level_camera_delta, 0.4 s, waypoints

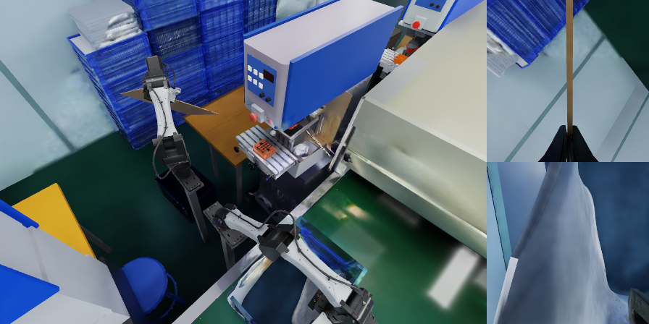R 263 950 92, -7 100 3, -72 -7 69, 79. L -407 673 892, -55 58 59, -20 60 -78, 4. Camera 1164, 0 80 60, 100 0 0

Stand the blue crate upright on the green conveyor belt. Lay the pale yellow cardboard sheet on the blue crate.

R516447487487503483501 L522524443456509518496
